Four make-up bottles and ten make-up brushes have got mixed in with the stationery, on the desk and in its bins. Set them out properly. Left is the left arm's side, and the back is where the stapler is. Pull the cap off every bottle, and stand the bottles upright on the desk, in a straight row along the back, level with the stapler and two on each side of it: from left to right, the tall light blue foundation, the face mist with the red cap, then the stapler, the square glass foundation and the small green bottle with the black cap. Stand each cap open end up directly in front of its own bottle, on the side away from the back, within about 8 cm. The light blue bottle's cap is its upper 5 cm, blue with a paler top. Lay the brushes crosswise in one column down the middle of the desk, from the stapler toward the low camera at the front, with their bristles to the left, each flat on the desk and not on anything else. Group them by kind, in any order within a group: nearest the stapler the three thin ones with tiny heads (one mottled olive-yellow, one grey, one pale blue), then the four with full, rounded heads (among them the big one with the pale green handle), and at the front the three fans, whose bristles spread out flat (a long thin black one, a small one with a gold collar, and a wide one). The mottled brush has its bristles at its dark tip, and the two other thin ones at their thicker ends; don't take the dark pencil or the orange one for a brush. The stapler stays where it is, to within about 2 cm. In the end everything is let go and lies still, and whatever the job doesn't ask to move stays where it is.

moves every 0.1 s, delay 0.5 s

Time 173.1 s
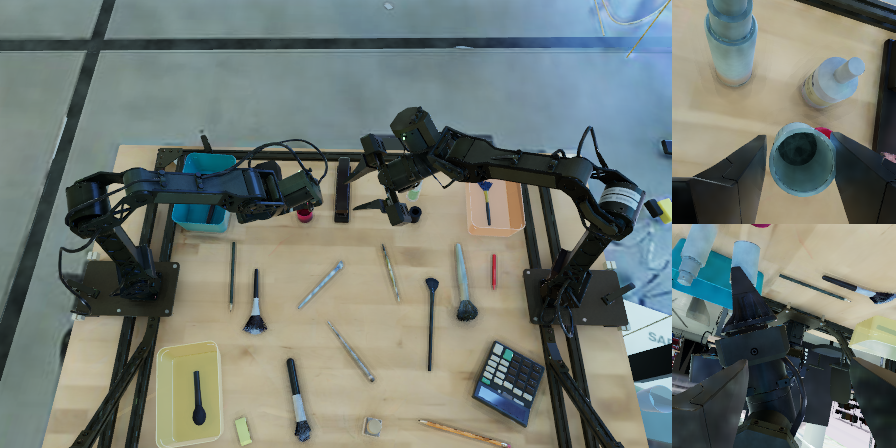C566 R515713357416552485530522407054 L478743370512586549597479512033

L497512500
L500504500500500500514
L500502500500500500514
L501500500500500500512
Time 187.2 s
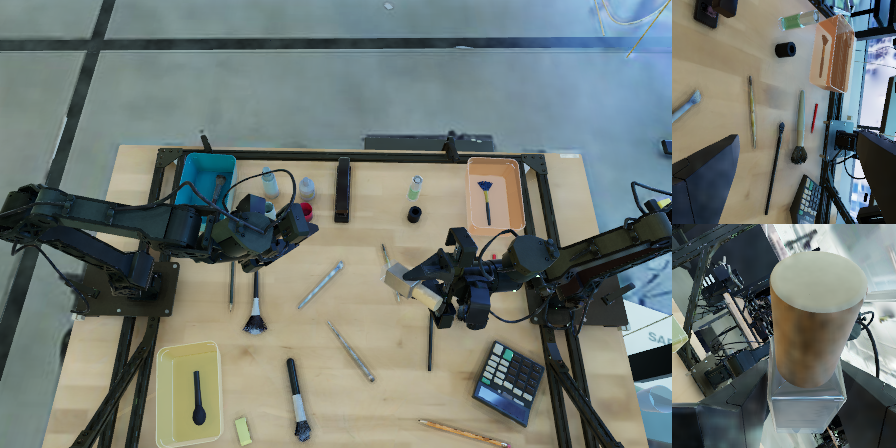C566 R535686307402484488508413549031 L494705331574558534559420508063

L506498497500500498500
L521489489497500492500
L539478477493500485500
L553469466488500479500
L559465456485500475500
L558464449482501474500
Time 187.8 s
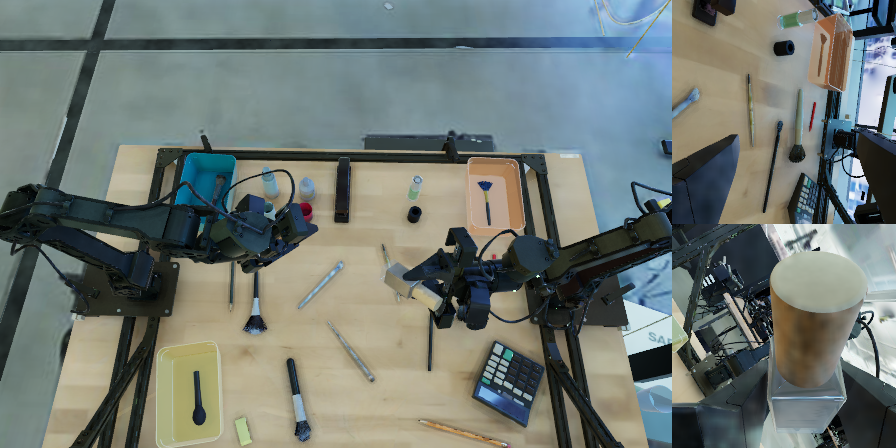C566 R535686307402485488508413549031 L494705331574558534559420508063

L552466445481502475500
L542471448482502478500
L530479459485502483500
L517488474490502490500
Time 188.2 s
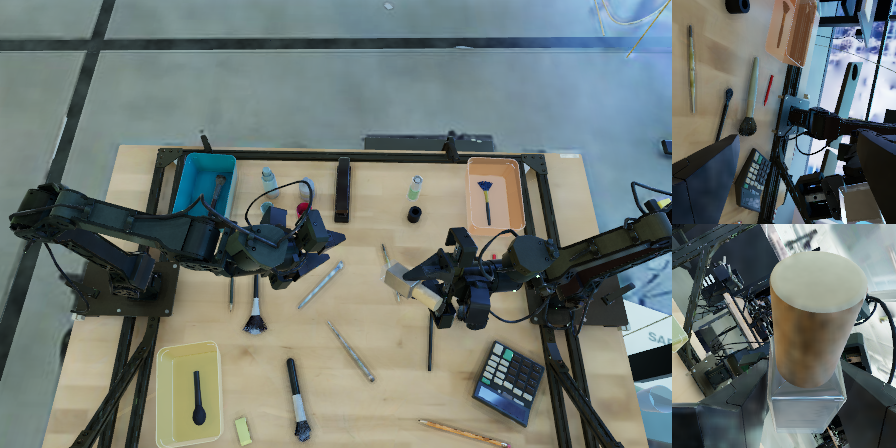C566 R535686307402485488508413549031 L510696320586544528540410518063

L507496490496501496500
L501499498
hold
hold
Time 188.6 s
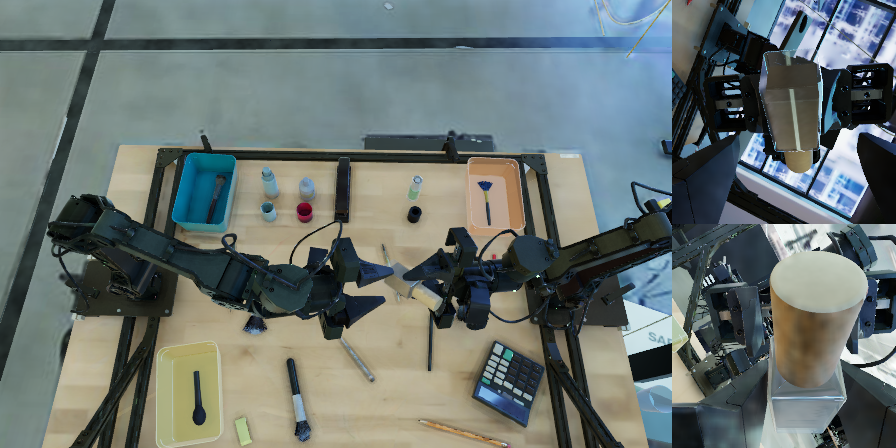C566 R535686307402485488508413549031 L529684299596520518512409541063

hold
hold
hold
hold
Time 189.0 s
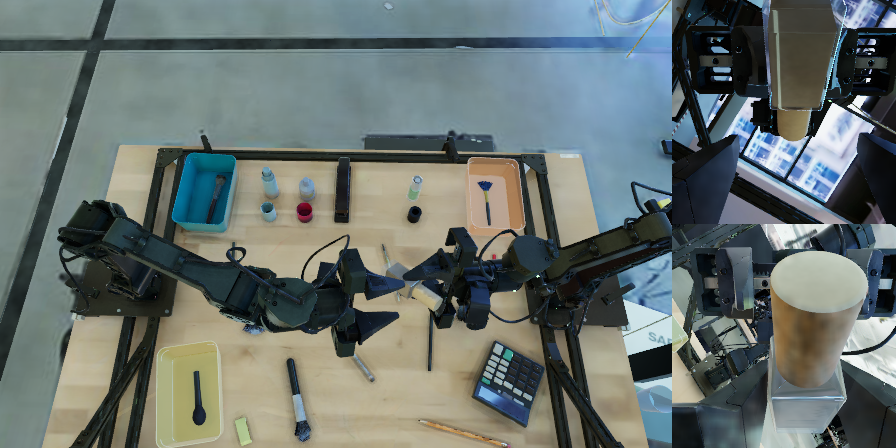C566 R535686307402485488508413549031 L532682294598515515507412546063

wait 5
L506501501500499501489
L512503503500499501489
L514503503500500501492
L512502503
L512500502
L514502503
L515503502
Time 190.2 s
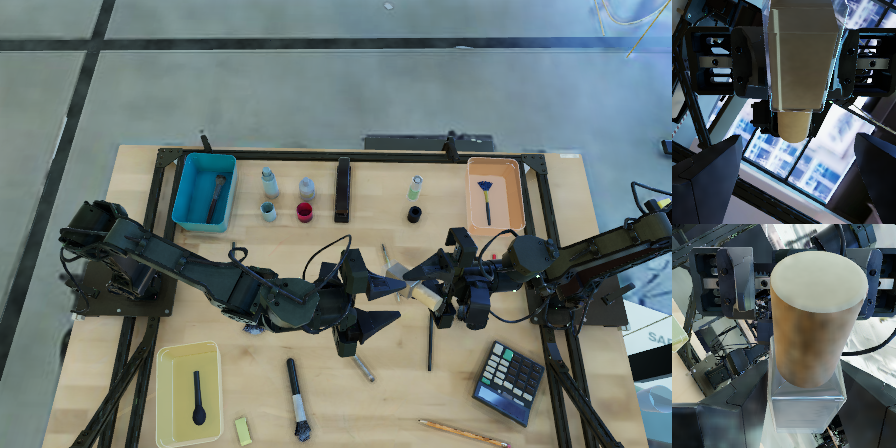C566 R535686307402485488508413549031 L533682295597516516507411546057

L515502503
L513501501
L509500501
L507500501
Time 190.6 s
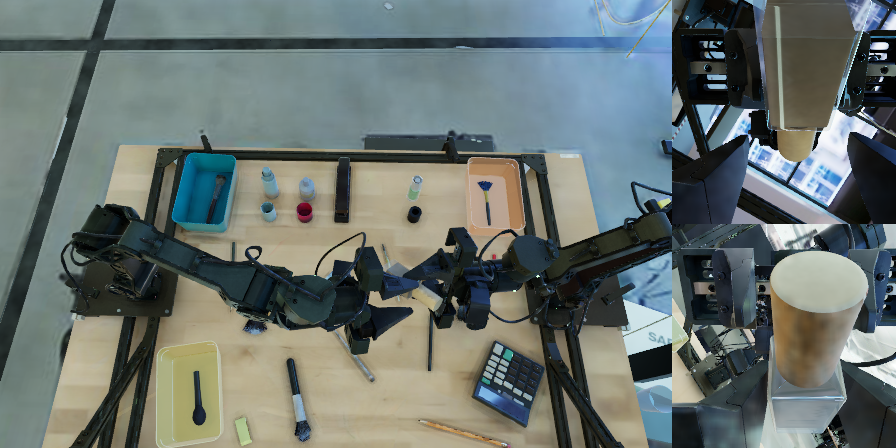C566 R535686307402485488508413549031 L538683296597517516508412546052

L504499500500500499460
L501499500500500499460
L500501500500500500462
L500500499500500500476
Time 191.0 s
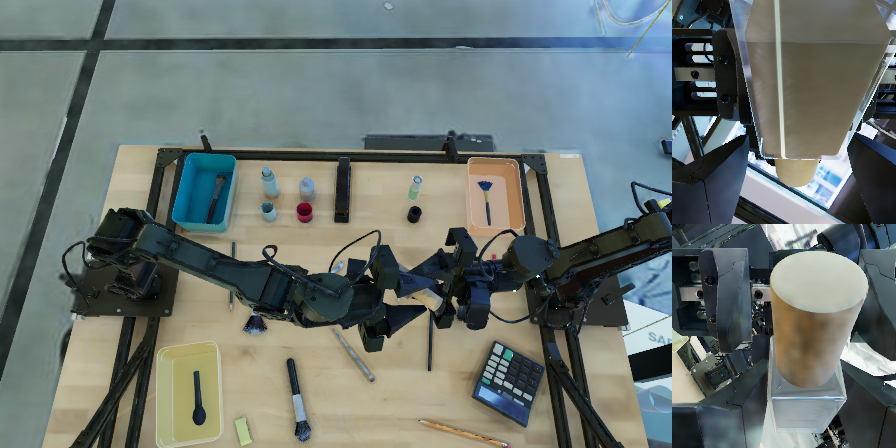C566 R535686307402485488508413549031 L544684297597517516508412546052

L500499500500500500476
L500499500500500500476
R500501500 L500498500
R499501501 L501499498
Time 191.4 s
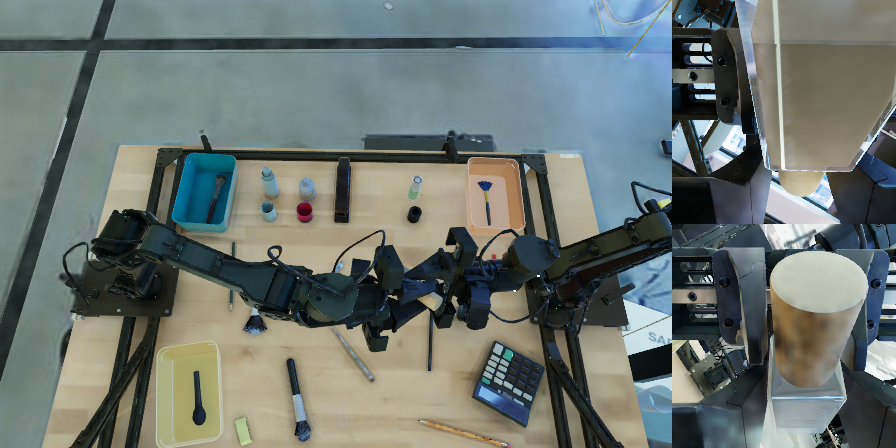C566 R535686307402484488508413549031 L545685297597517516507412546026

R496503504 L504497496
R494502505 L506495494
R493503506 L507496495
R493503508 L507498494
R493503508 L507498493500501500478
R494505506 L506497494499500500478
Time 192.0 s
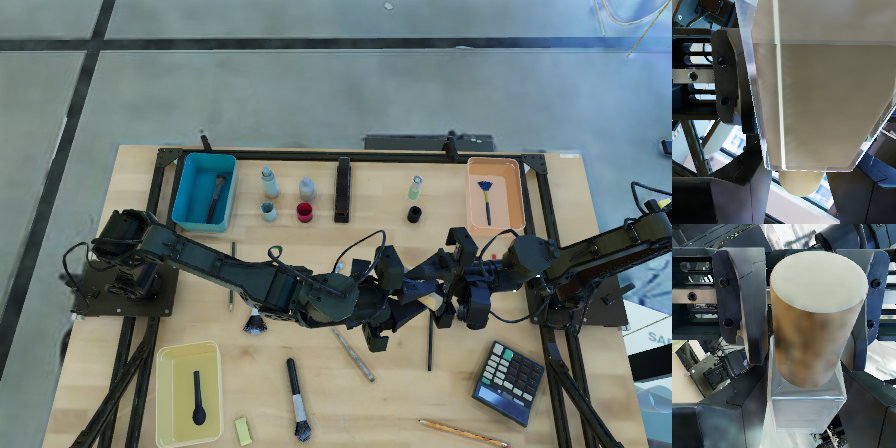C566 R535686306402484487508413549031 L545685297597517517508411546026

R495502505 L504496494500500499478
R496502503 L503497496
R499501503 L501496496
R501502504 L499495495
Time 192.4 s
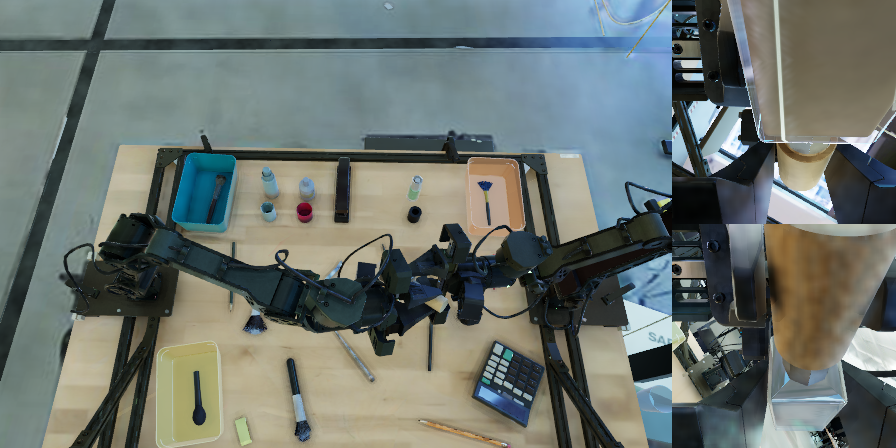C566 R533686309402484487508413548031 L548684295597517517508411546024

R501503504 L498496495
R501503504 L498495493
R501501503 L498496495
R501501502 L499497498
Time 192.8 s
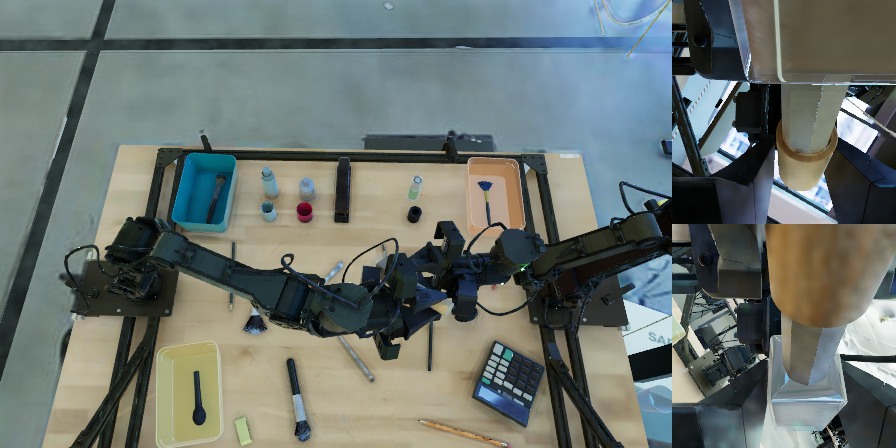C566 R531688310402484488508413549031 L549684294597517518507411546024

R501501502 L499498498
R502501502 L498497498
R502501503 L498497497
R502500503 L498497498
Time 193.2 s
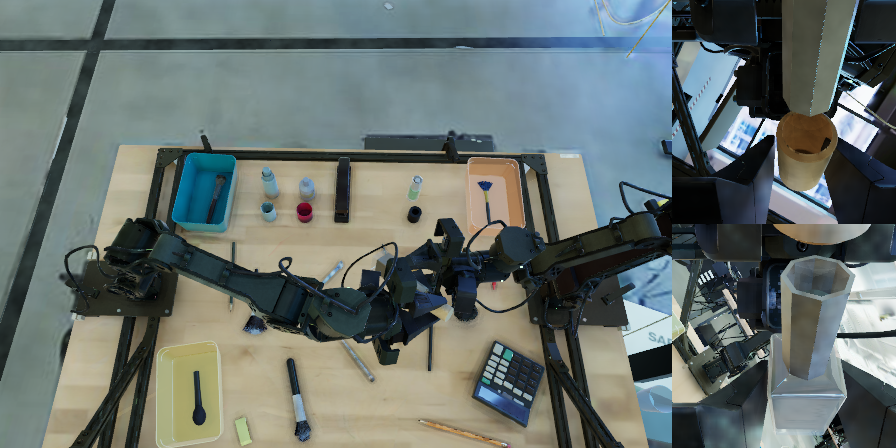C566 R531689312402485488508413549031 L549683291597516516507411546024

R502501502 L498498498
R503501502 L497496497
R503501503 L498497497
R502501503 L498498497
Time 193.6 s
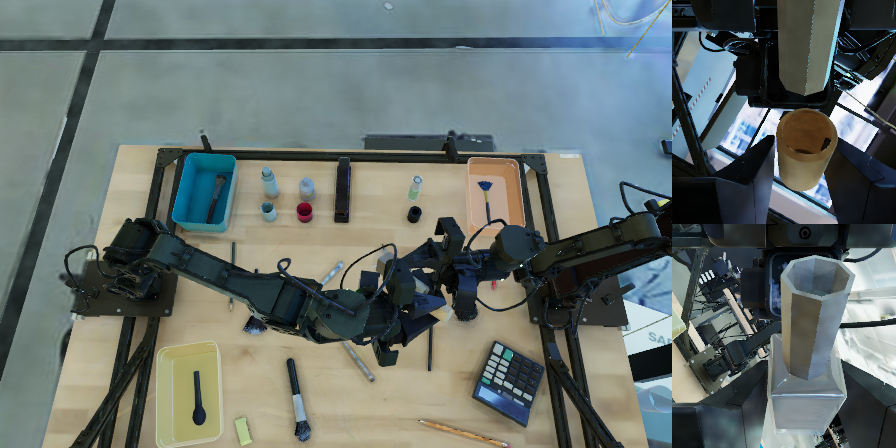C566 R532689313402485488507413549031 L548682291597516517507411545024

R502500502 L498498498
R501499500485496498490
R500499500469493495490
R500499500461492494490
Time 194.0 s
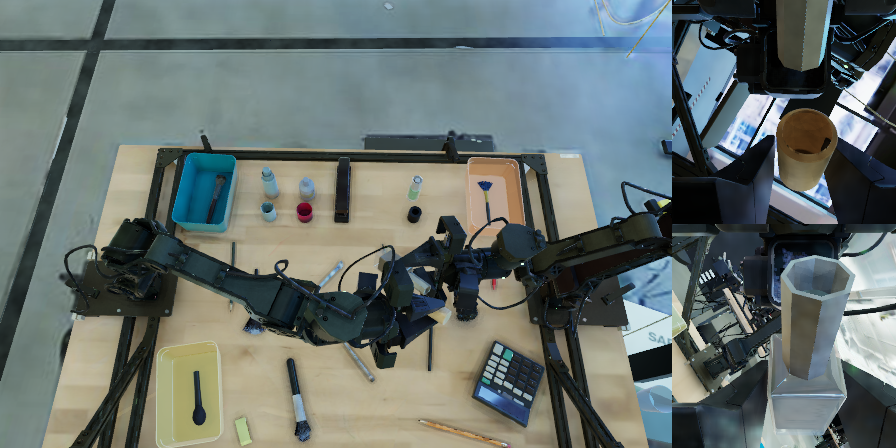C566 R533690314402485488507413549031 L547681290597516517507411545024

R500499500460493494490
R500498500461493495490
R500498500461493495490
R500500500477495497490
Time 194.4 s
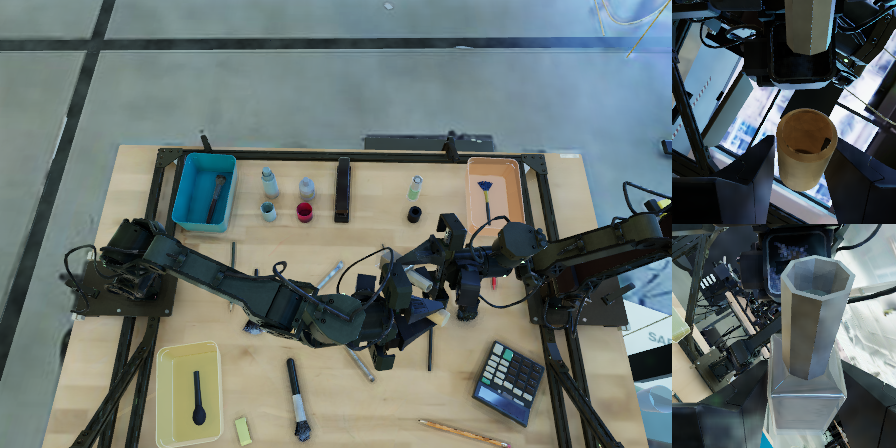C566 R533691315402485487505420560031 L547681289597516517507411545024

R500499500493498499490
hold
hold
hold
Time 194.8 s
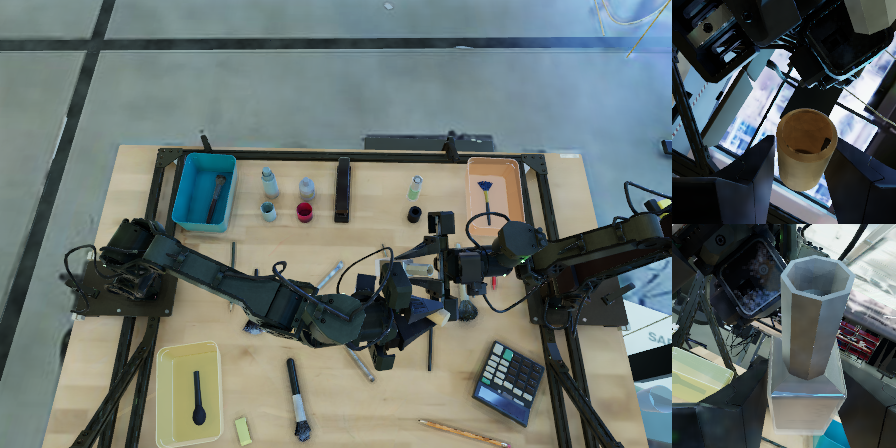C566 R533692315402485487493464593031 L547681289597516517507411545024

hold
hold
hold
hold
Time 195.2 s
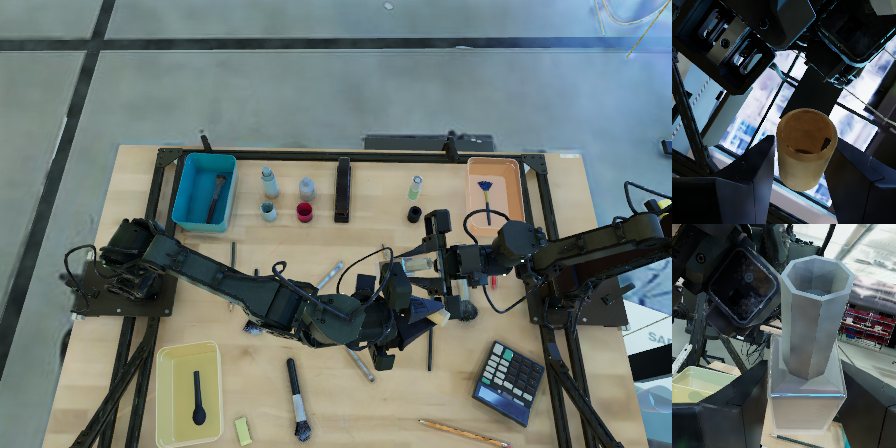C566 R533692315402485487491476597031 L547681289597516517507411545024

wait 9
R496503505498502498490
R485514519492508492490
R472528538485516484490
R464542558480525478490
R466555573477533476490
R475564585475540476490
R489570590476544477490
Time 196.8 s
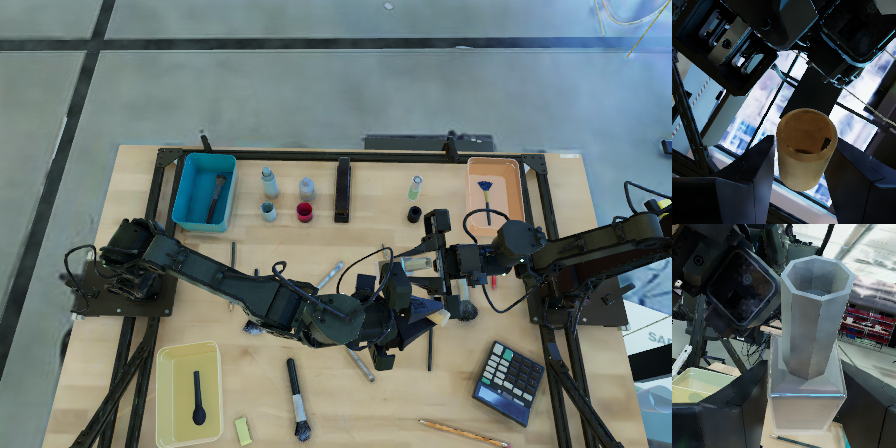C566 R532693316402486489492479597031 L547681289597516517507411545024

R504570589480546480490
R518565583485546483490
R527556573491543485490
R530544560495537488490
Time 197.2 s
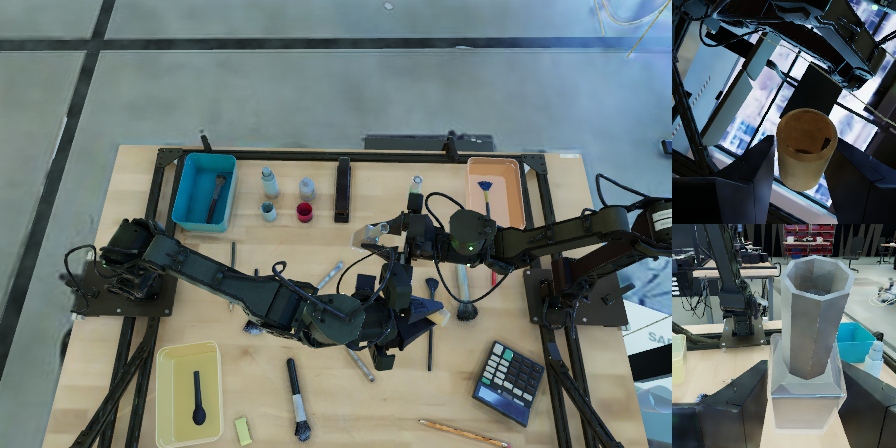C566 R521711340405517527528504596031 L547681289597516517507411545024

R526532542498527491490
R517519523499516495490
R507507509500506498490
R501501502
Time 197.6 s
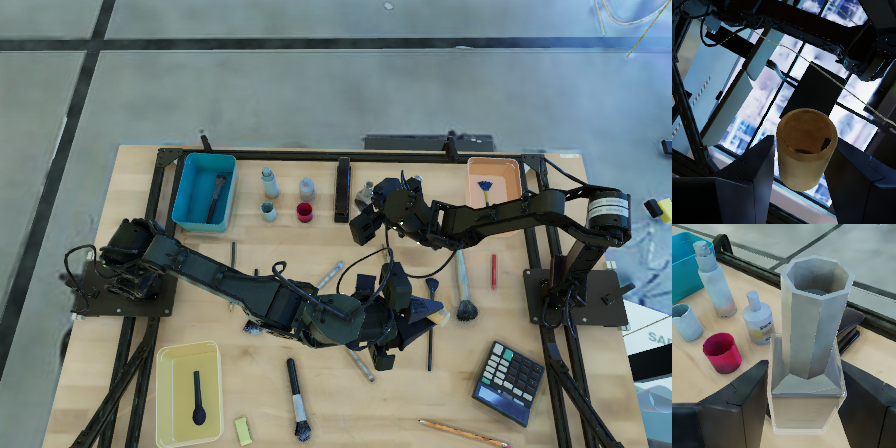C566 R526738373446550568581510557031 L547681289597516517507411545024

hold
hold
hold
hold
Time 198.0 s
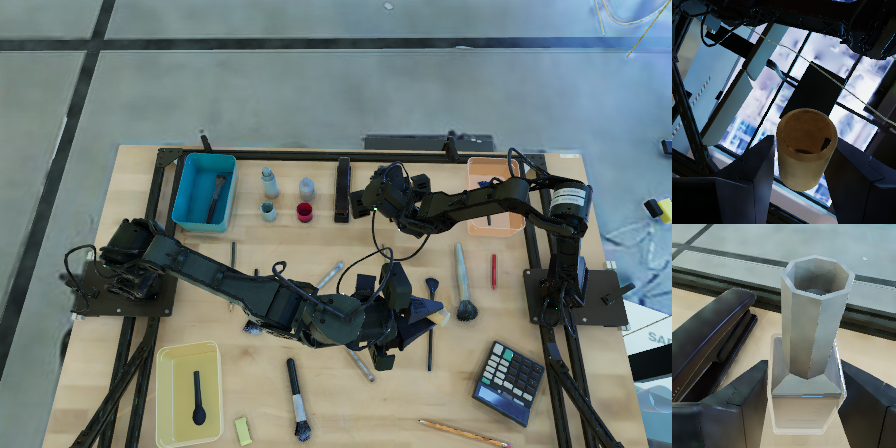C566 R535749387476556579596502528031 L547681289597516517507411545024

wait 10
R501507500
R500512500
R500515500
R500510500
R501508500
R500507500
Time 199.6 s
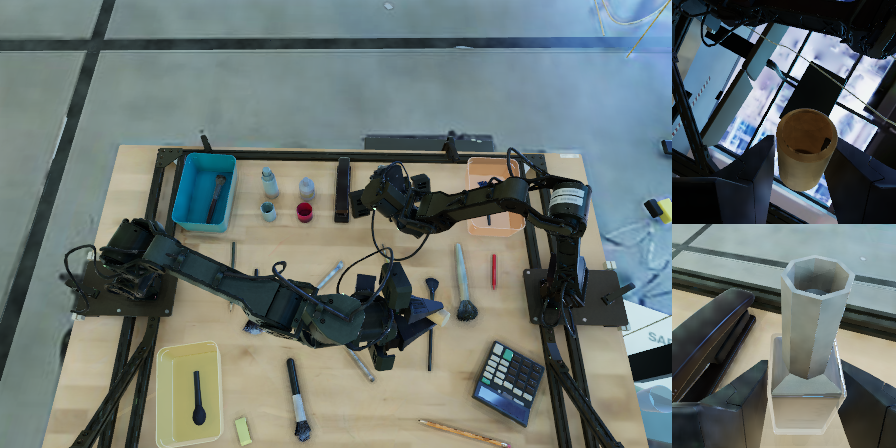C566 R535749387476556579596502527031 L547681289597516517507411545024

R500505500500500500514
R500502500500500500514
R500500500500500500513
hold
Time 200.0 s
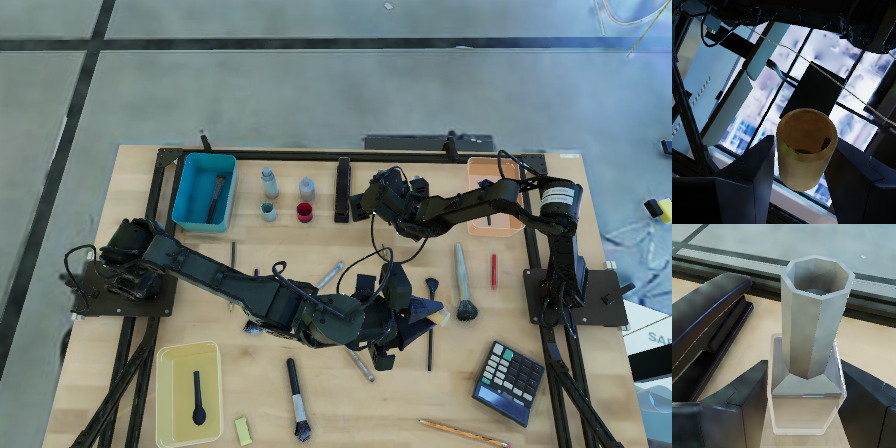C566 R535753387476556579596502527031 L547681289597516517507411545024

hold
hold
hold
R502497495
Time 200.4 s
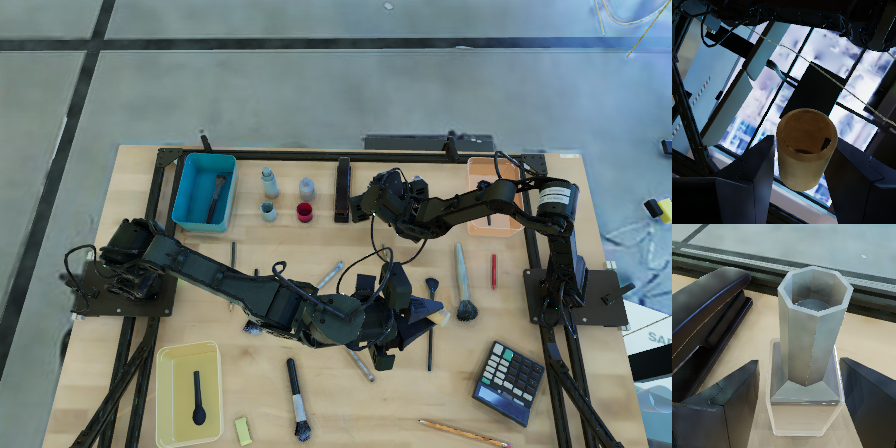C566 R535755387476556579596502527043 L547681289597516517507411545024

R503494490
R504492487
R504494489
R504492491
R503490491
R503491492
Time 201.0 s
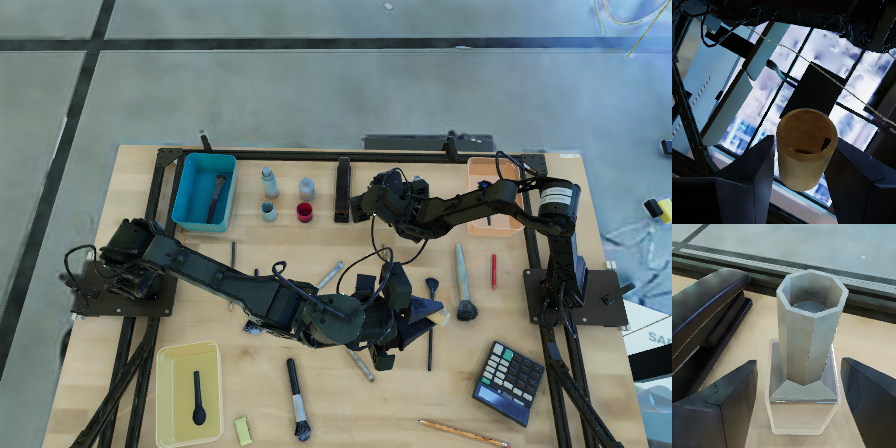C566 R536754386476556579596502527044 L547681289597516517507411545024

R503491492
R503490492
R503491493
R502495496
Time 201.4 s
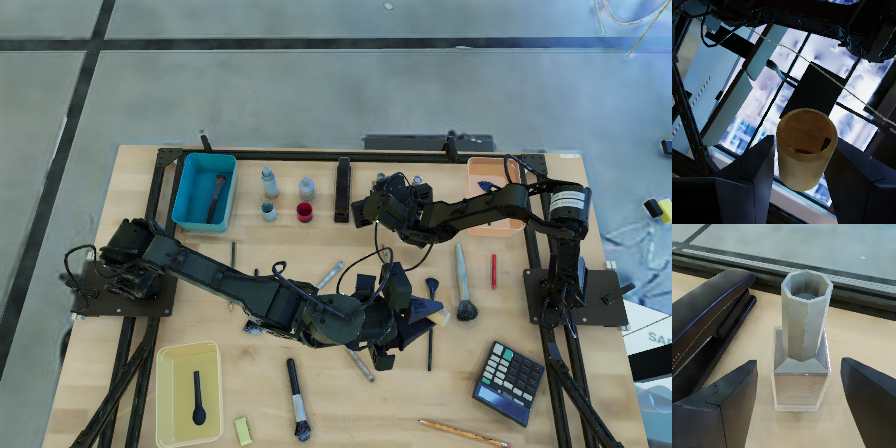C566 R537750382476556579596502528044 L547681289597516517507411545024

R501499499
hold
hold
hold
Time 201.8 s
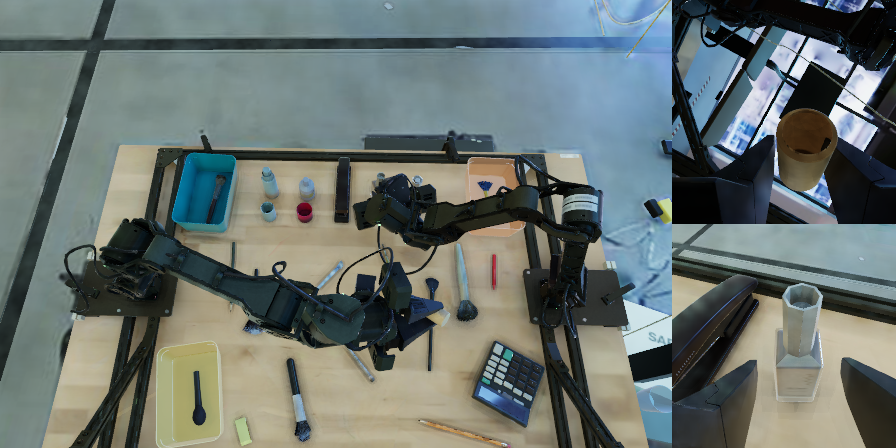C566 R538746379476556580596502528044 L547681289597516517507411545024

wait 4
R505497498499500499500
R517488494499500496500
R532481489498500492500
R542479487498500490500
R542482487498499490500
R529488491499499493500
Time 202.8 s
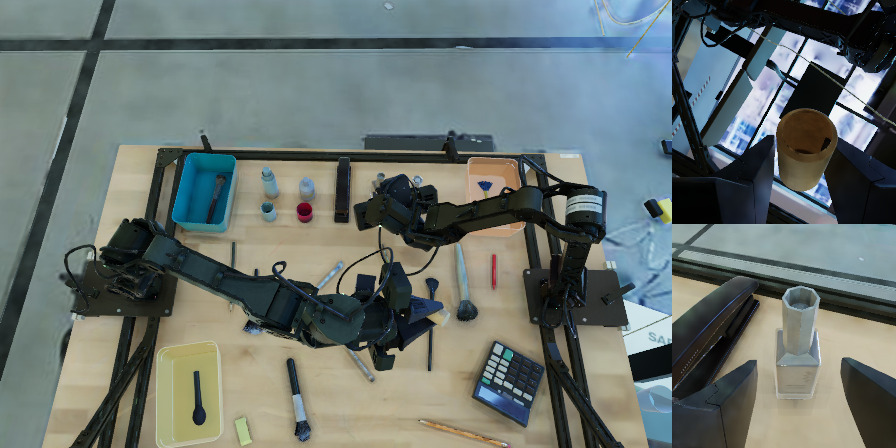C566 R538745378476556579596502527044 L547681289597516517507411545024

R513495497
R503499499
hold
hold
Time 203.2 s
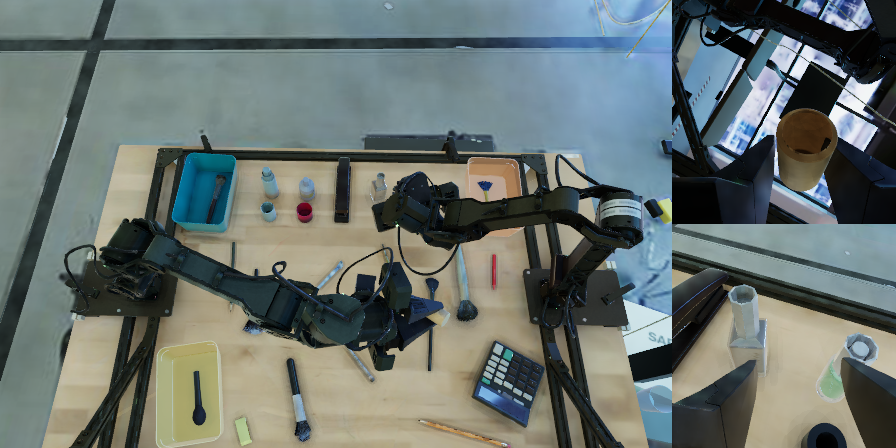C566 R551738374482560578596493527044 L547681289597516517507411545024

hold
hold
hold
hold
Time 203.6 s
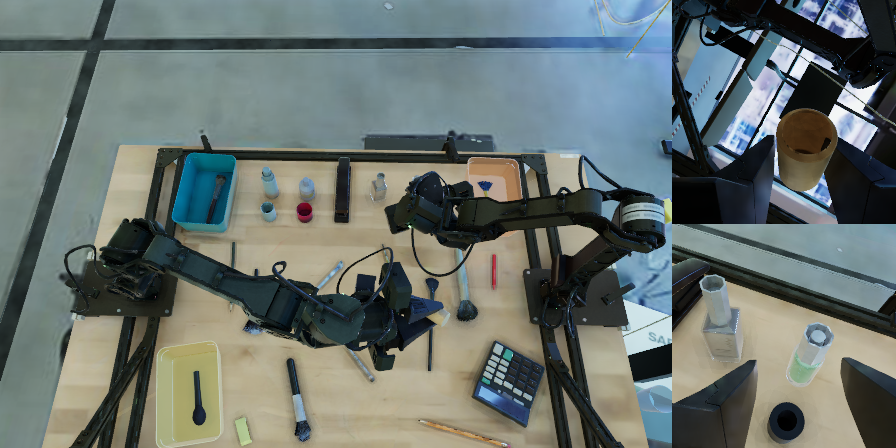C566 R556735372484562577595489528044 L547681289597516517507411545024

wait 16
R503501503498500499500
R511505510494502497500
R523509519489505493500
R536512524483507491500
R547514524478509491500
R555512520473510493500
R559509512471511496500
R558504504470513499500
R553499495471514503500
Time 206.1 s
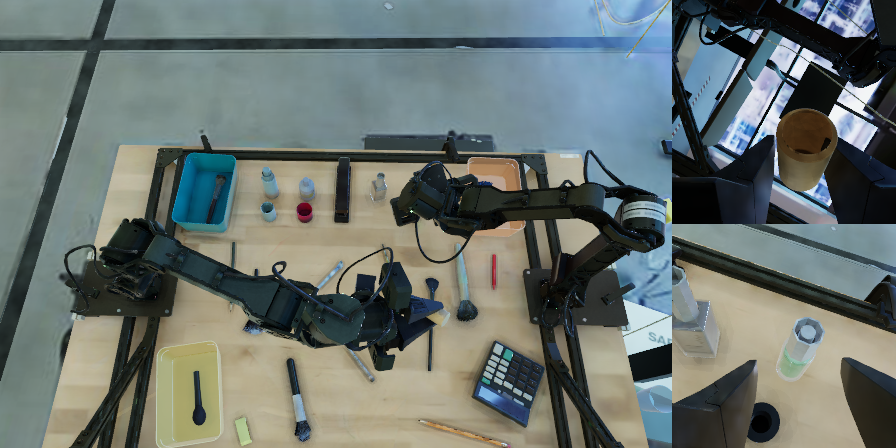C566 R562738377492570571596486525044 L547681289597516517507411545024

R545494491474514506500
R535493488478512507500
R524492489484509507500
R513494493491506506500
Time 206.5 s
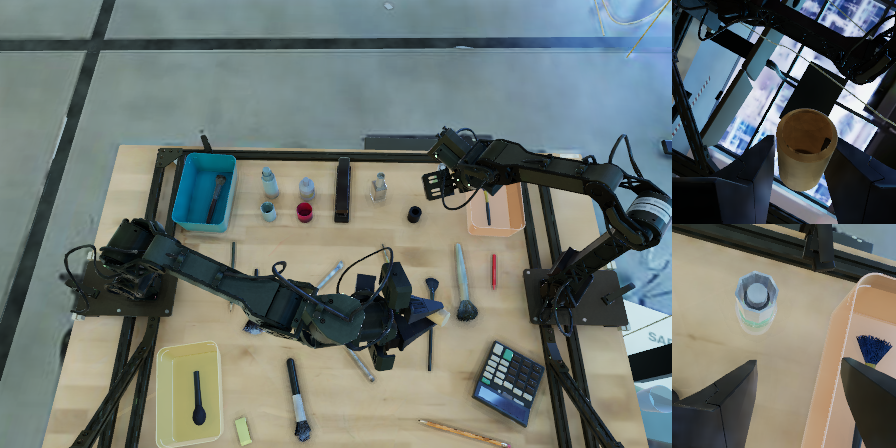C566 R584741383507592539598486515044 L547681289597516517507411545024

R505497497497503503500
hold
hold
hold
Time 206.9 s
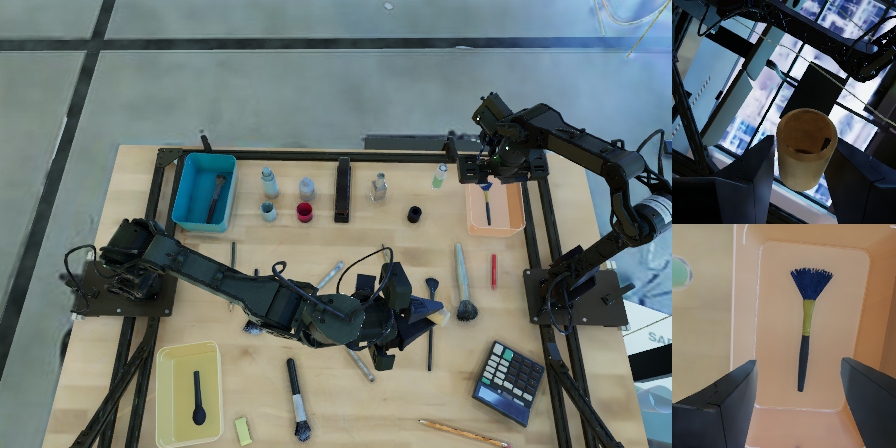C566 R601739379503600505600497499044 L547681289597516517507411545024

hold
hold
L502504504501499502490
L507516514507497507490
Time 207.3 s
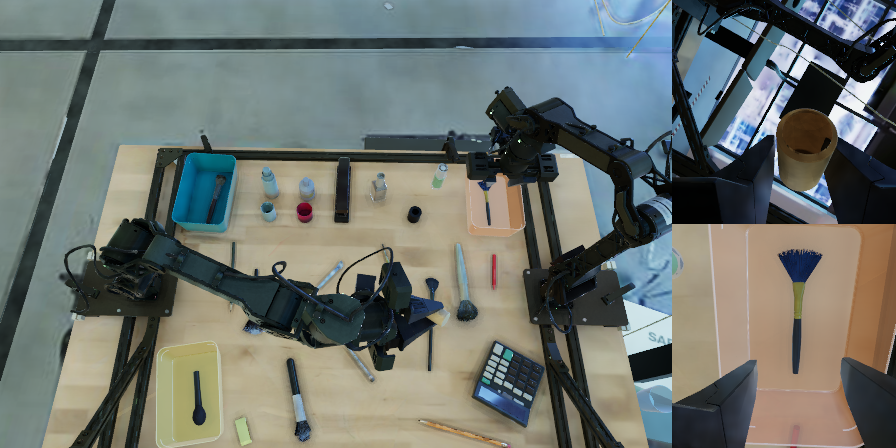C566 R603738377499600500600501495044 L547681289597516517507411545024

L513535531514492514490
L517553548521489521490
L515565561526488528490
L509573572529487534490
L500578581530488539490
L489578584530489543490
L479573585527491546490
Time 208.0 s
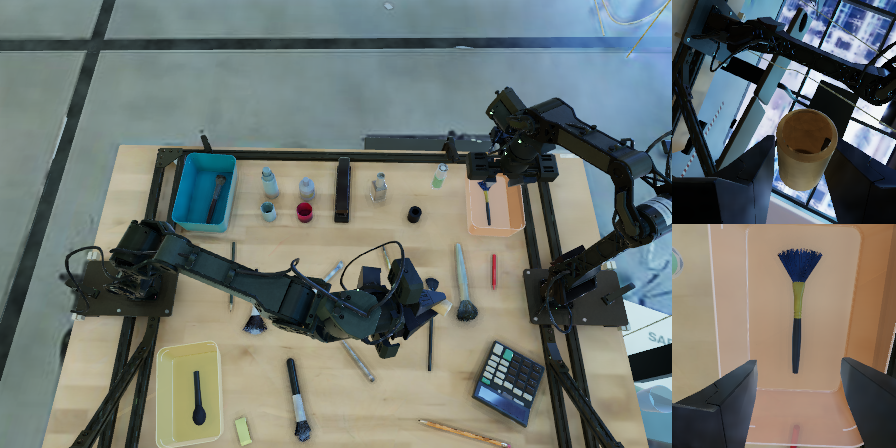C566 R603738377499600500600501495044 L550690297593526526516407534024

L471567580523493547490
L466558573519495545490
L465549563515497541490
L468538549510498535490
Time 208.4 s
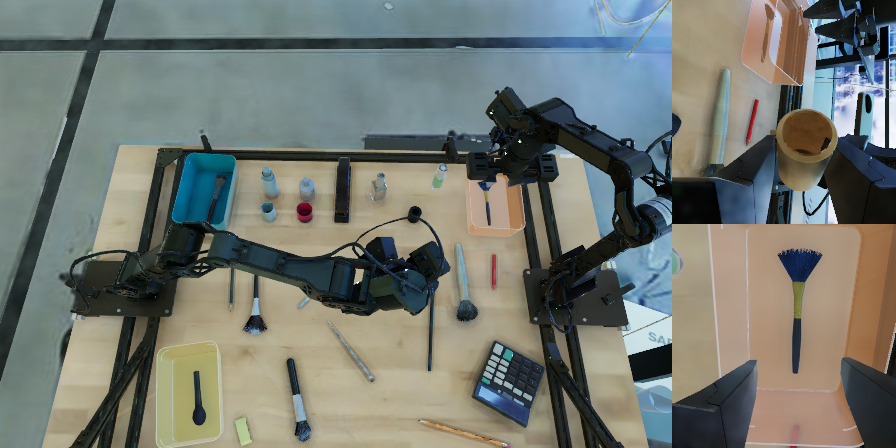C566 R603738377499600500600501495044 L553720327568548555556417503024

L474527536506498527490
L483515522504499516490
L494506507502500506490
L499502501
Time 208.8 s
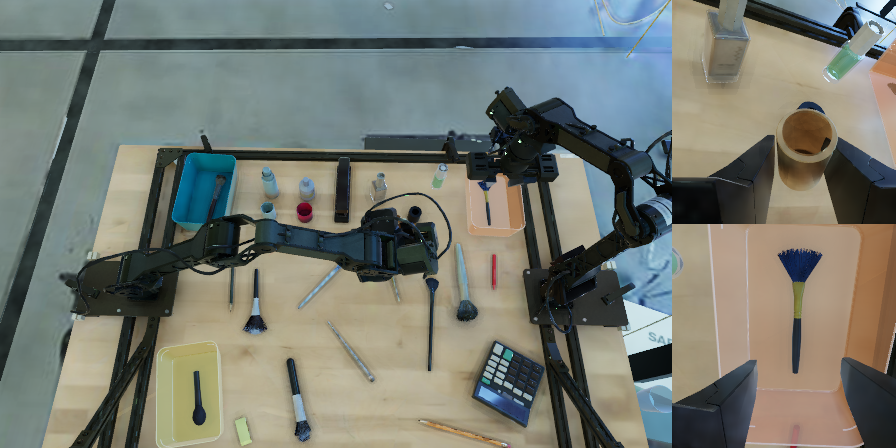C566 R603738377499600500600501495044 L542746359529558576594468489024

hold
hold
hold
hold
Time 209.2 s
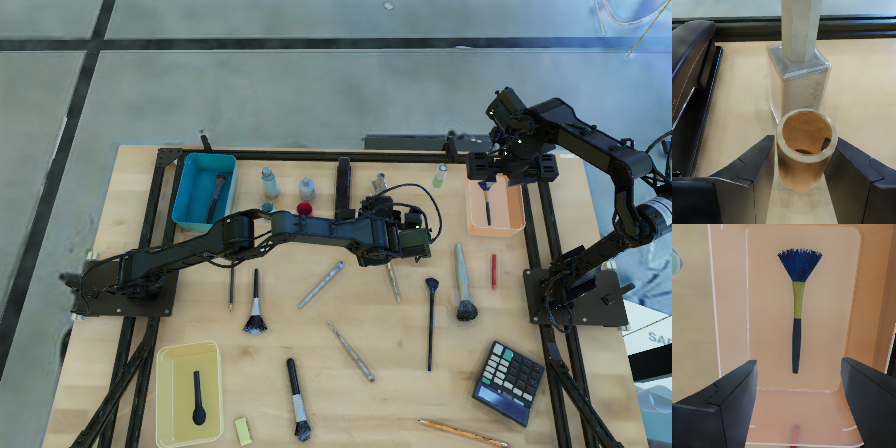C566 R603738377499600500600501495044 L532756372509557582599500489024

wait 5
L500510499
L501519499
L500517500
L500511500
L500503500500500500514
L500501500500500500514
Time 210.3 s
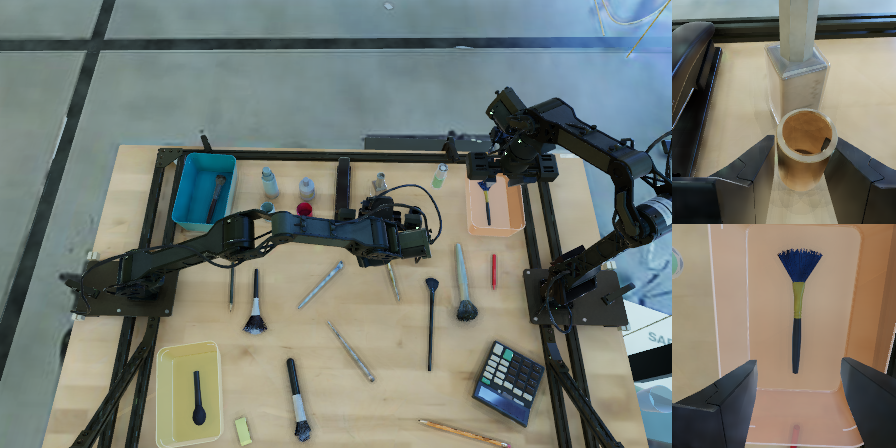C566 R603738377499600500600501495044 L533756372509556582599500489024

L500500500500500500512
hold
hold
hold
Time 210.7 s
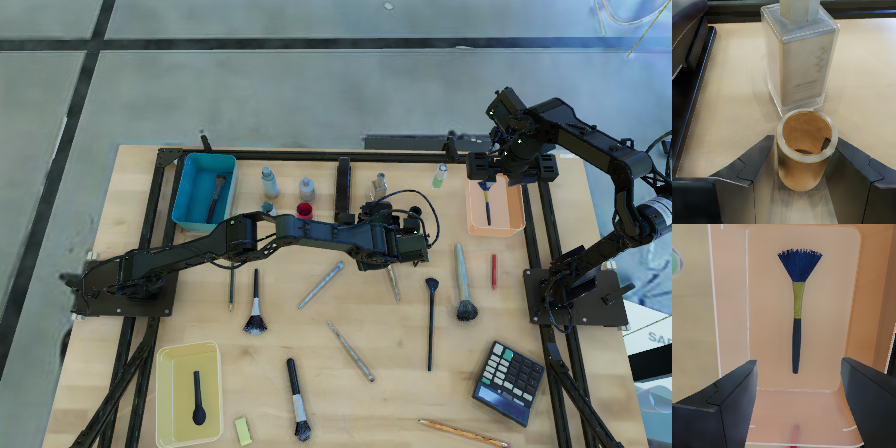C566 R603738377499600500600501495044 L532762371509556582599500489024

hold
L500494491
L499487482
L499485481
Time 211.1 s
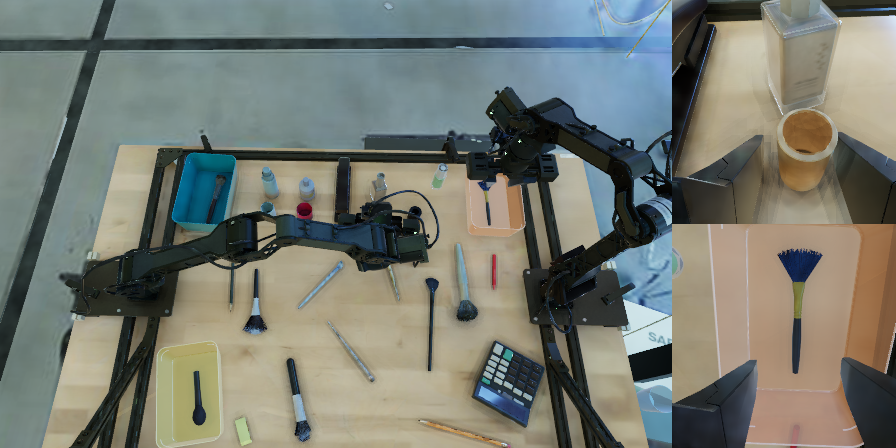C566 R603738377499600500600501495044 L532762371509556582599501489036

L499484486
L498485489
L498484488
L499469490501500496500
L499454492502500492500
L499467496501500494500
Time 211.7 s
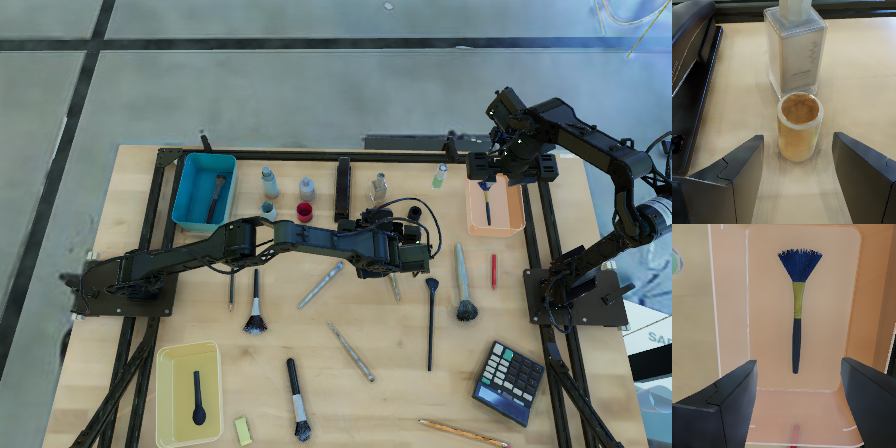C566 R603738377499600500600501495044 L532758365509556582599501488036

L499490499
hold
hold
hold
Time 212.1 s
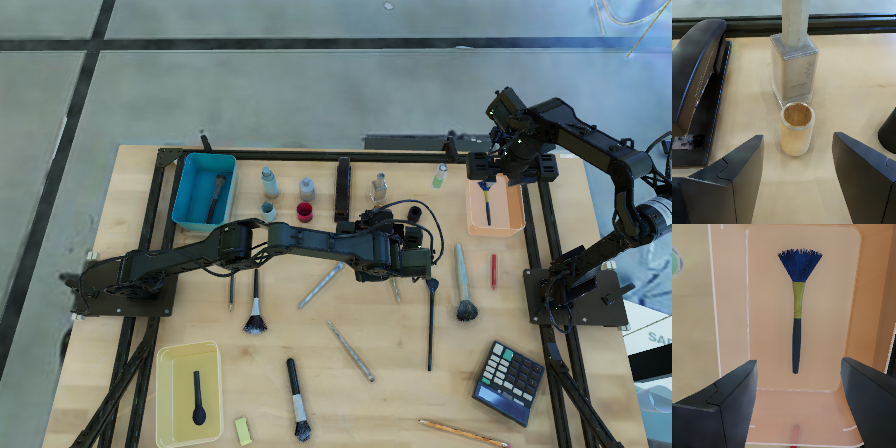C566 R603738377499600500600501495044 L532748361511555583599498488036

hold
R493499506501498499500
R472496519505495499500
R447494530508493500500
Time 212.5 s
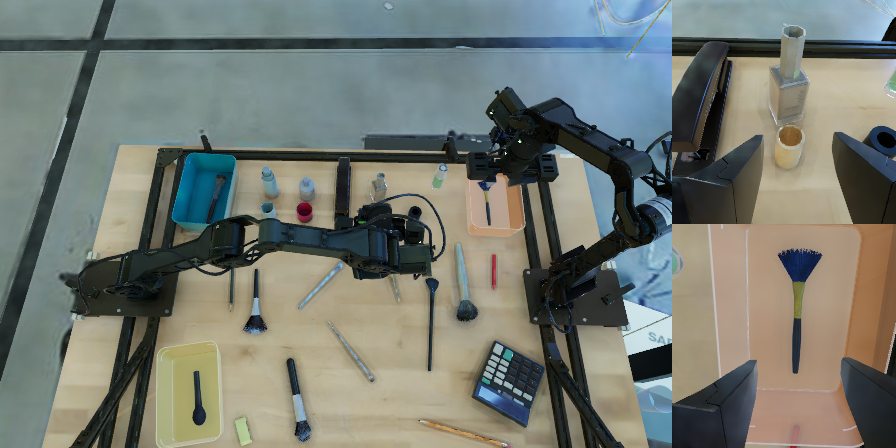C566 R603738377499600500600501495044 L532742361513554583599494488036

R430495532510491501500
R431497525510492502500
R451499515507494502500
R478500506503498501500
R495500502
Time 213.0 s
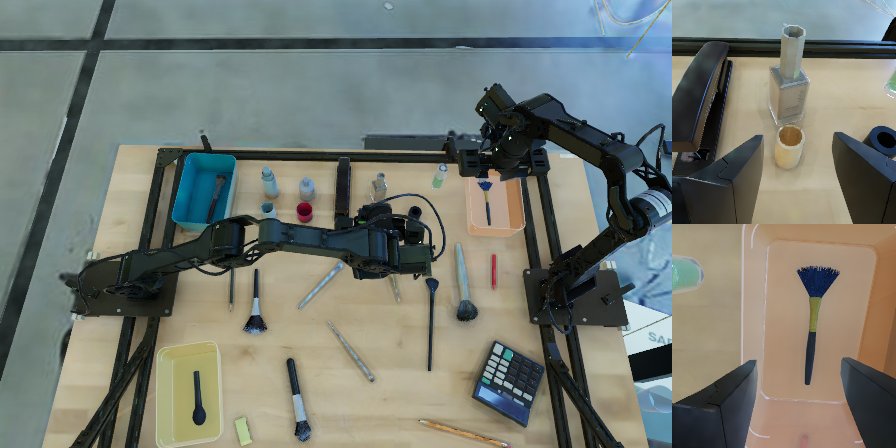C566 R596737382500600504600500500044 L532742361513554583599494488036

hold
hold
hold
R501504500500495500506
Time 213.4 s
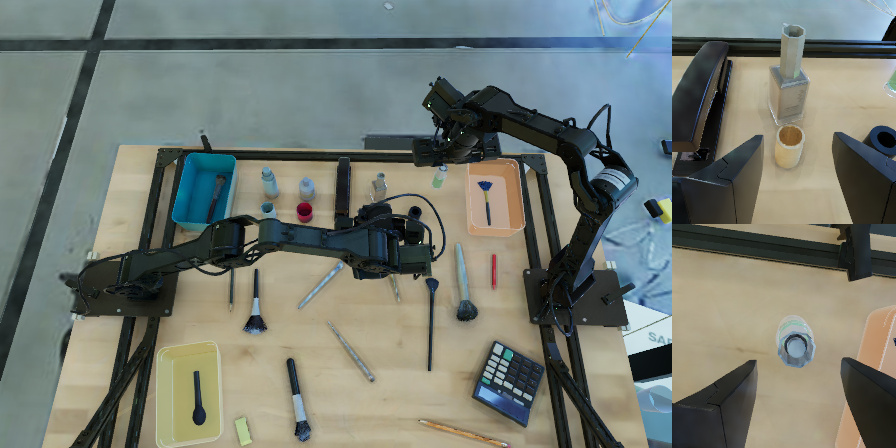C566 R574737391497599515600501509044 L532742361513554583599494488036

R501508499500491500506
R502511499500489499500
R501510499500489500500
R500512501500493500500
R500514502
R499515502
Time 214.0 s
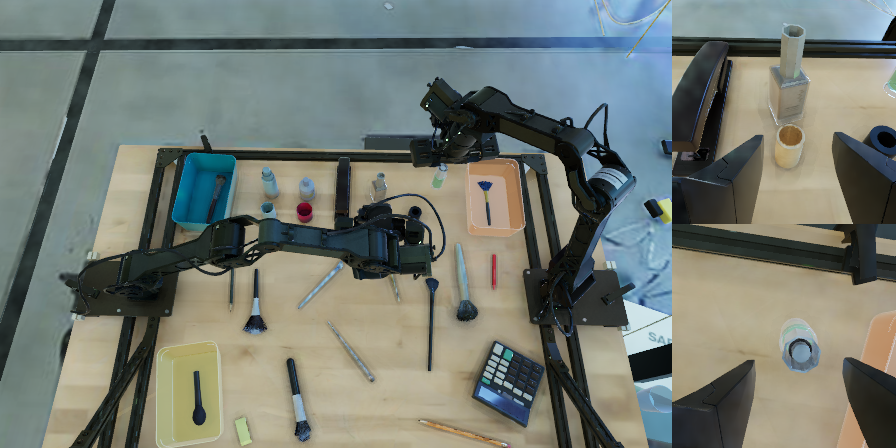C566 R574738392497599515599501513047 L532742361513555583599494488036

R500514502
R499509502
R500509501
R500510501
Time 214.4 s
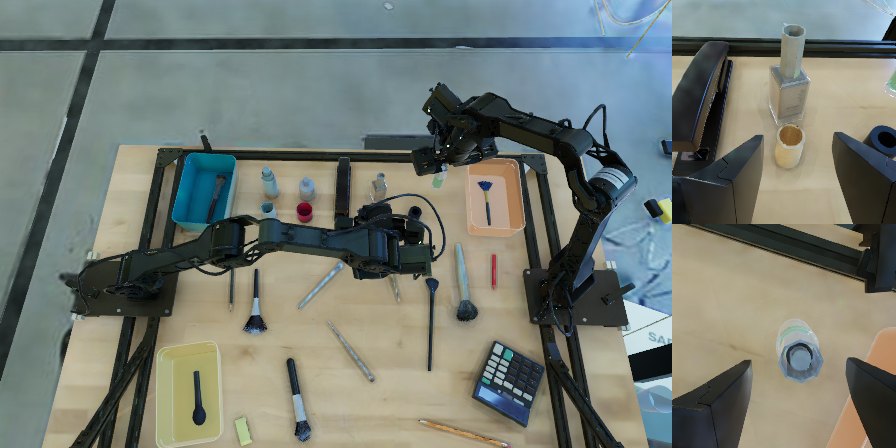C566 R574743392495599514597501525049 L532742361513555583599494488036

R499511501
R499509501
R500508501
R500507501
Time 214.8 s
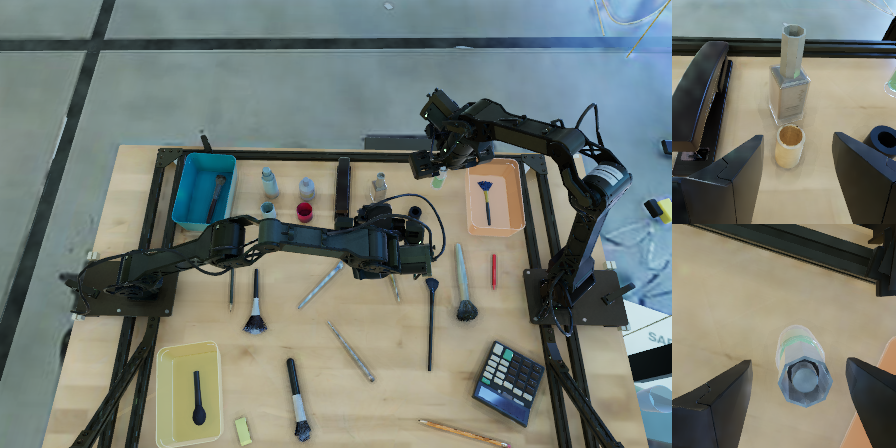C566 R574747393495599514597501525049 L532742361513555583599494488036

R500506501
R500505500
R500504500
R500505500
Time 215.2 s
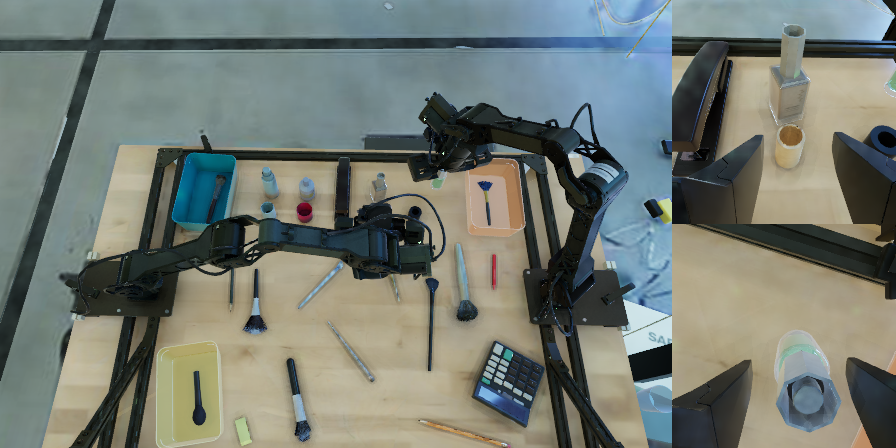C566 R574751393495599514597501525049 L532742361513555583599494488036

R500505500
R500505500
R500503500500500500460
R500501500500500500460
